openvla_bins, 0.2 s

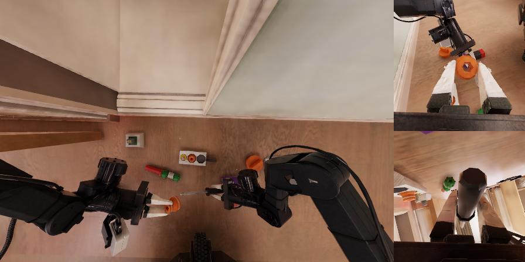R 75 266 523, -74 16 65, -2 96 -26, 25. L -87 216 335, 95 26 19, -30 93 22, 28. Camera 605, 0 3 -100

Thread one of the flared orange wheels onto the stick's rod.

127 126 126 130 119 126 0 128 133 125 130 133 131 0
